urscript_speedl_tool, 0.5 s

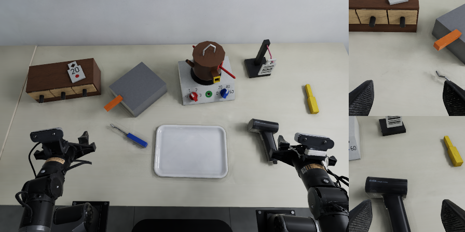R 332 673 218, 11 60 79, 99 0 -14, 74. L -332 675 238, -11 61 78, 99 0 14, 75. Camera 855, -3 91 41, 100 3 0

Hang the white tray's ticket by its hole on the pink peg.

speedl(in_tool([0.000, 0.001, -0.006, 0.00, -0.01, 0.01]), a=5) # right
rq_move(60) # right
speedl(in_tool([0.000, 0.000, 0.000, 0.00, 0.00, 0.00]), a=5) # left
rq_move(59) # left
